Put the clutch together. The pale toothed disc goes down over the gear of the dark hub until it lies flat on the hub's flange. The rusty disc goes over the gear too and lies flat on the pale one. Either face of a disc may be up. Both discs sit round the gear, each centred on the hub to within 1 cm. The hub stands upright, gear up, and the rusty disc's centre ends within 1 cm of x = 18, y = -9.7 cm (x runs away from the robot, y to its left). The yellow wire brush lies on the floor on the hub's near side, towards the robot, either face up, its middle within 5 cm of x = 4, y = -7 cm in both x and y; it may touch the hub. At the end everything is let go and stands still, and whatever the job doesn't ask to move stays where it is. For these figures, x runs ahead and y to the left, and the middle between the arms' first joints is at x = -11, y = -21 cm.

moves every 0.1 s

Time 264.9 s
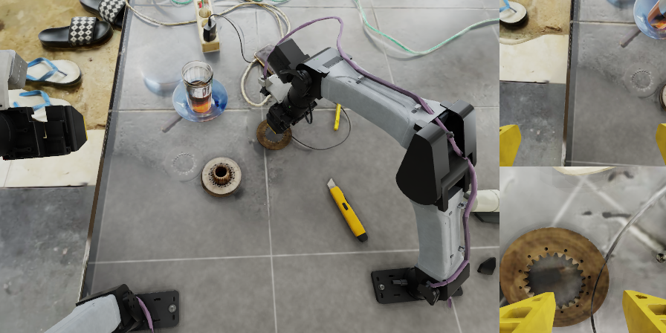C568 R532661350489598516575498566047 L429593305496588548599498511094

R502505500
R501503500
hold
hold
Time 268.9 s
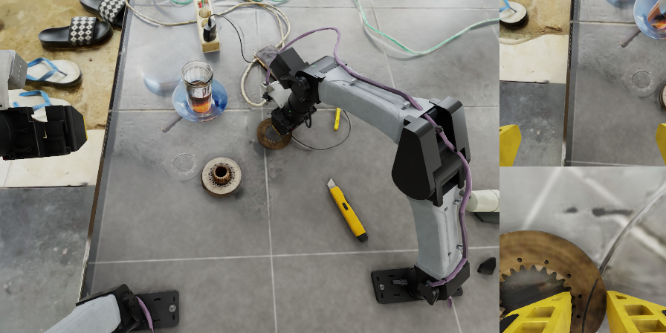C568 R534669351489598514577499564024 L429593305496588548599498511094

R502500496499500499490
R502500496499500499495
R502500496499500499495
R502500496499500499495
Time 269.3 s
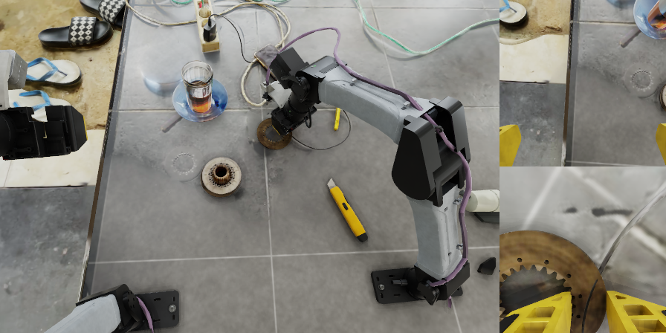C568 R534669351489598514577499564023 L429593305496588548599498511094

R502500497499501499505
R503500497
R503500497
R503500497
R502500497
R502500497
R503500497
R503500497
R503500497
R501489496
R500479495
R498461495500498499500
R495444495502495499500
R488428496506492500500
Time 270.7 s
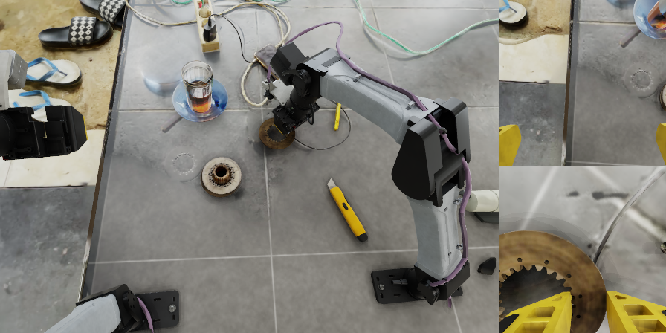C568 R534663349492599511577500564023 L429593305496588548599498511094

R484420494508490500500
R478429485507489500500
R474440478506490499500
R475455474505491498500
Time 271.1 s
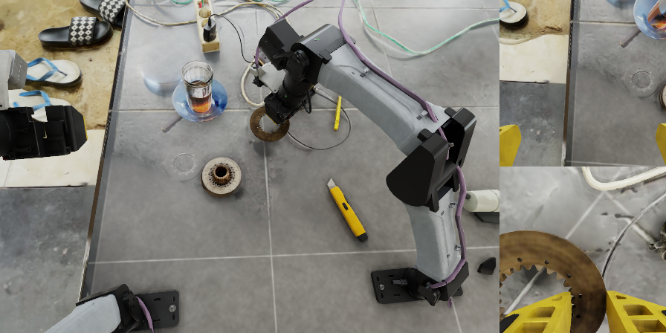C568 R528648347490598515572497570023 L429593305496588548599498511094

R472469472505492498500
R470481473505493499500
R470487476506494500500
R467487478508494501500
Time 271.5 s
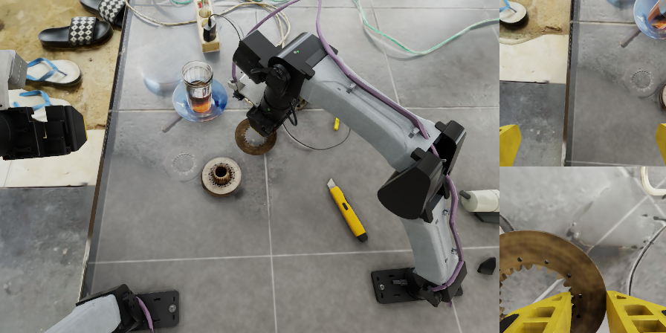C568 R517643336491598516563493577023 L429593305496588548599498511094

R464487479509495502500
R464487481509495503500
R462490482509496504500
R462494484509496505500
